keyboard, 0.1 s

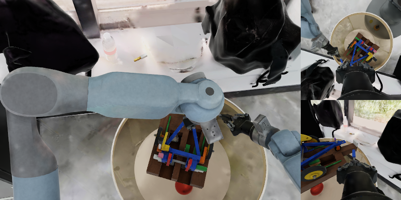R 277 1104 414, -49 66 57, 72 -7 69, 7. L 151 901 309, 13 98 15, -93 17 -33, 31. Camera 1232, 0 92 40, 100 0 0

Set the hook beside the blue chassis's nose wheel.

R> a4 r8 s9 i2 e2 j1 x7
